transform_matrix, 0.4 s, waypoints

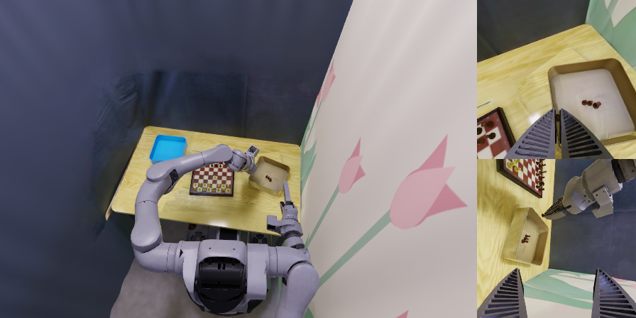R 369 -254 213, 94 2 -34, 34 2 94, 119. L 575 -124 98, 42 -28 -86, -55 -83 0, 6. Camera -187 -29 1333, 55 -1 -83, 2 -100 3
right matrix: -0.021 0.339 0.941 0.369 1.000 0.018 0.016 -0.254 -0.012 0.941 -0.339 0.213; gripper: 0.119
left matrix: 0.719 -0.550 0.424 0.575 -0.476 -0.835 -0.276 -0.124 0.506 -0.003 -0.863 0.098; gripper: 0.006

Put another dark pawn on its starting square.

left matrix: 0.779 -0.431 0.456 0.604 -0.374 -0.902 -0.215 0.025 0.504 -0.002 -0.864 0.096; gripper: 0.001
